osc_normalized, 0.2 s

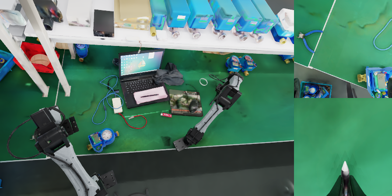R 212 -736 34, 0 0 -100, -90 -45 0, 8. L 275 358 325, 49 2 -87, 2 -100 -1, 98. Camera -47 223 1095, 36 -34 -87, -43 -89 17

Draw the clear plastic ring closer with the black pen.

[0.005, -0.006, -0.022, -0.013, -0.005, 0.000, 0.96, 0.000, 0.000, 0.000, 0.000, 0.000, 0.000, -1.00]
